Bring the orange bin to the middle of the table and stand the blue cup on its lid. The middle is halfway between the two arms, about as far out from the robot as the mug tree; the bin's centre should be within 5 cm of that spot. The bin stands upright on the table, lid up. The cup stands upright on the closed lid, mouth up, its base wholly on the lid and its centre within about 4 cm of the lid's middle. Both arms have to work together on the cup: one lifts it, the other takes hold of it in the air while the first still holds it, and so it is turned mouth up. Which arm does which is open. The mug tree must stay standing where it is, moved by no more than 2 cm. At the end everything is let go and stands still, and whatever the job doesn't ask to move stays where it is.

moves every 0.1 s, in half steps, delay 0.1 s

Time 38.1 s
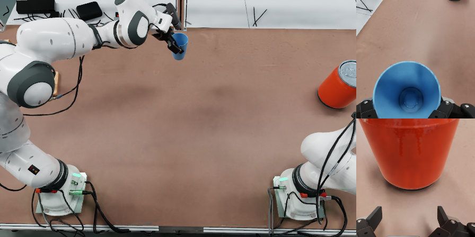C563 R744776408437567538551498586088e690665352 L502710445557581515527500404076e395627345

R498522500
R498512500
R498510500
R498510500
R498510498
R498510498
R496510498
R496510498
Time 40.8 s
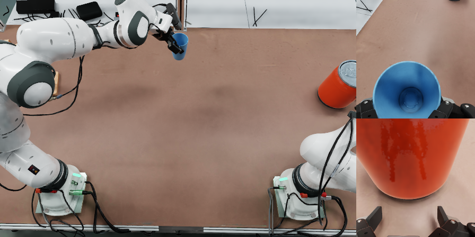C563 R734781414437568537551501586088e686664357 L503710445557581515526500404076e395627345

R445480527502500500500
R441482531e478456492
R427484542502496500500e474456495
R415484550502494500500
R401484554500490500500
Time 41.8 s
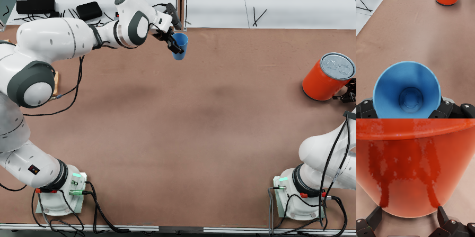C563 R707781431434568532545501589088e674656362 L503710445557581515526500404076e395627345

R403484538500490500500
R399484542500488500500e470468497
R407484538500490500500e474470495
R401484540500488500500
R399484536500486500500
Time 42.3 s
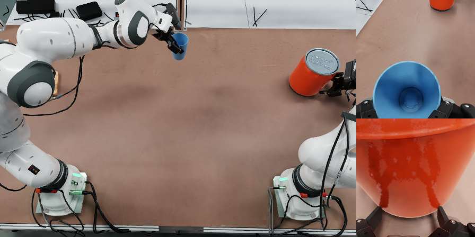C563 R691781439432567529540501592088e668654364 L503710445557581515526500404076e395627345

R407484530500486498500
R401484532500486498500
R397484532500486498500
R403484528500488498500
R399484530500488498500
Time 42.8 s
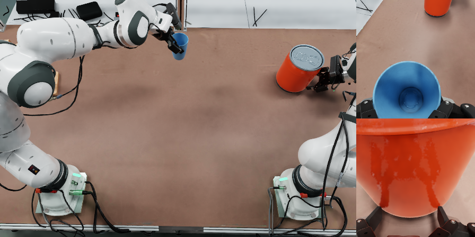C563 R673781446430568523532501595088e662652366 L503710445557581515526500404076e395627345

R395484530500486500500
R403484528500488500500
R399484528500486500500
R397484530502486500500
R403484526502488500500
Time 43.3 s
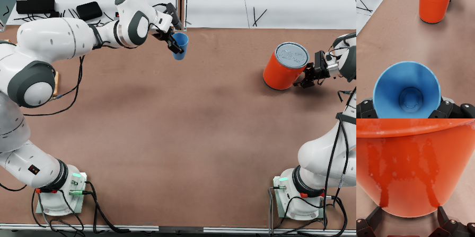C563 R656781451428568517525502597088e655652369 L503710445557581515526500404076e395627345

R399484528502488500500
R397484528502486500500
R405482526502488500500
R405482526502488500500
R405482528502486500500
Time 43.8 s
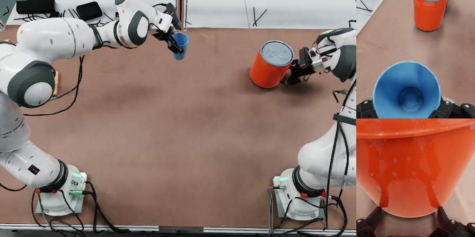C563 R639781455427568512518502598088e649652371 L503710445557581515526500404076e395627345

R415482526502488500500
R413482528502486500500
R411482530502486500500
R421484528502488500500
R415486528502486498500
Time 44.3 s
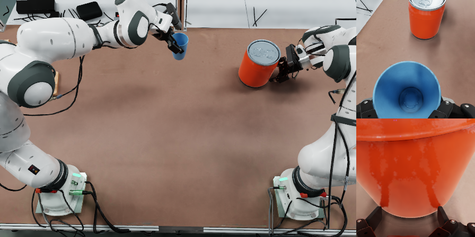C563 R623780458426567507511502599088e643652372 L503710445557581515526500404076e395627345

R411490526502484498500
R419492526502484498500e488510508
R412496524502484498500e488514510
R412498522502482498500
R422500520502484498500
